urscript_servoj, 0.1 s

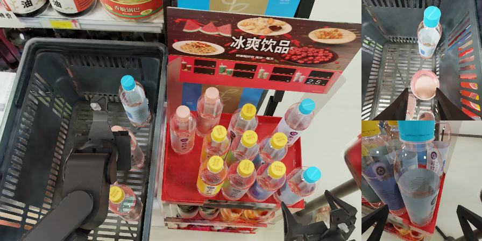R joints 13 6 -2 -123 -7 -2 40, 378 -226 111, 94 1 -34, 1 -100 -1, 99. L joints 73 -34 -79 92 76 41 -52, 586 144 199, 60 -18 -78, -26 -97 3, 39. Camera 309 70 870, 39 -10 -92, -24 -97 0
servoj([0.2258, 0.1017, -0.0298, -2.1469, -0.1140, -0.0317, 0.6973]) # right
rq_move(2) # right
servoj([1.2725, -0.6012, -1.3792, 1.6144, 1.3335, 0.7178, -0.9132]) # left
rq_move(155) # left

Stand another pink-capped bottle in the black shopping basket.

rq_move(3) # right
servoj([1.3644, -0.5982, -1.3658, 1.7052, 1.3351, 0.8342, -1.0070]) # left
rq_move(154) # left
